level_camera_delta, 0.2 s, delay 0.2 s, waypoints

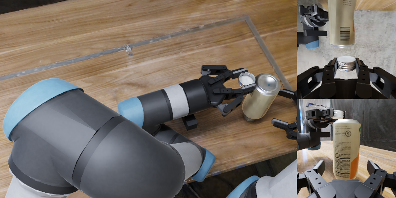R 341 822 450, -94 -2 35, 35 -3 94, 85. L 226 706 456, 95 0 33, -33 0 95, 35. Camera 916, 0 87 50, 100 0 0

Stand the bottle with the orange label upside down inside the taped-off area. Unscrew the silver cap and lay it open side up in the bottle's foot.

R500500500499500500501 L534500505500502500465
